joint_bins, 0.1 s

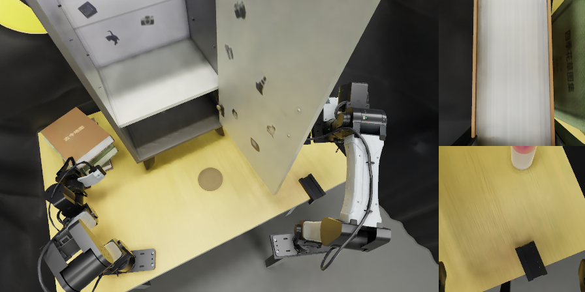R joints -14 77 98 -85 -6 -10, 272 -356 303, 45 0 -89, -3 -100 -2, 98. L joints 37 72 16 48 24 89, 322 467 167, 97 23 -13, -11 -10 -99, 40. Camera -122 -19 971, 50 -3 -87, -10 -100 -2

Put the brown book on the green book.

128 128 128 128 128 128 255 128 128 128 128 128 128 75
